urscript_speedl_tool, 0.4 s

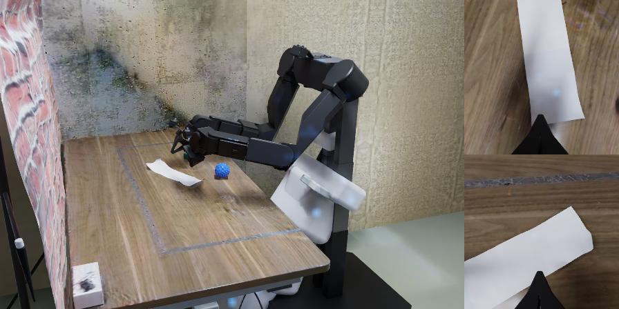R -256 705 1977, -68 70 -24, -32 1 95, 0. L -162 696 1793, -33 85 41, 79 1 61, 0. Camera 791, 0 34 94, 100 0 0

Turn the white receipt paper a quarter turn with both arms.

speedl(in_tool([0.014, 0.007, 0.017, -0.01, -0.05, 0.00]), a=5) # right
rq_move(255) # right
speedl(in_tool([0.046, 0.003, 0.033, -0.14, -0.05, 0.19]), a=5) # left
rq_move(255) # left
